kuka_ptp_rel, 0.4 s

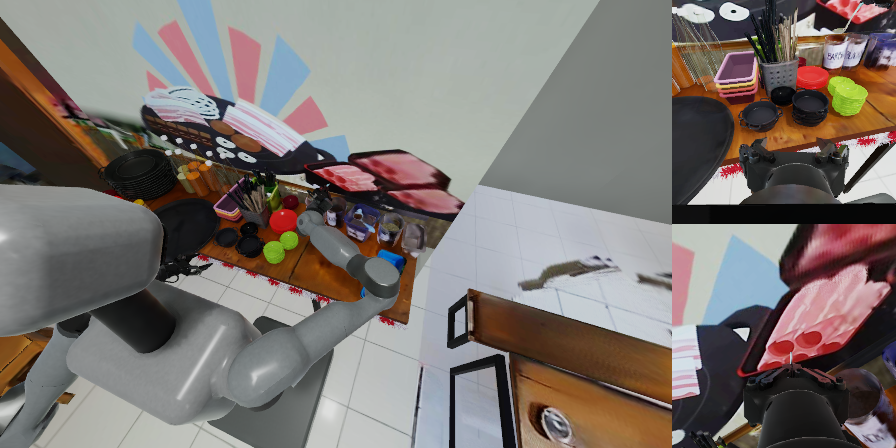R joints 19 53 -66 90 122 29 37, 765 -64 281, 96 17 -24, -2 -78 -62, 3. L joints 116 -70 -72 -136 -24 34 31, 294 344 124, 78 -19 -59, -23 -97 0, 89. Camera 12 -367 1018, 58 20 -79, 33 -95 0

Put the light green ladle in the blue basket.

R: PTP_REL {A1 6.10, A2 -13.05, A3 0.47, A4 9.36, A5 8.60, A6 -17.42, A7 4.47}
R: GRIP(0.0)
